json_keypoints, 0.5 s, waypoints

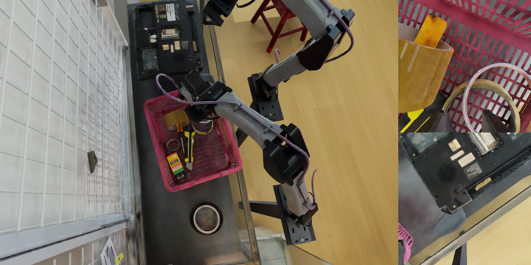R 193 -426 310, 39 -28 -88, -59 -81 -1, 90. L 291 -177 87, 24 -16 -96, -84 -54 -11, 24. Camera 324 130 928, -4 -27 -96, -99 16 0
{"right": {"points": [145.9, -393.1, 415.1, 225.0, -382.0, 310.2, 160.6, -470.6, 309.4]}, "left": {"points": [262.4, -157.8, 202.2, 272.1, -189.2, 84.7, 309.2, -165.5, 89.8]}}

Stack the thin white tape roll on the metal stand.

{"right": {"points": [146.0, -393.1, 415.1, 225.2, -381.8, 310.2, 160.7, -470.4, 309.3]}, "left": {"points": [262.2, -154.6, 161.0, 271.0, -186.7, 43.5, 309.1, -162.3, 48.5]}}
